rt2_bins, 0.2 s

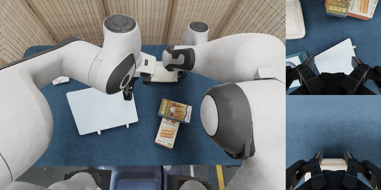R 604 -194 54, 0 0 -100, -100 -3 0, 52. L 410 44 239, 0 -1 -100, -100 6 0, 85. Camera 137 -19 826, 38 2 -92, 6 -100 0

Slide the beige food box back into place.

0 129 133 128 128 128 128 98 128 128 128 128 128 128 0
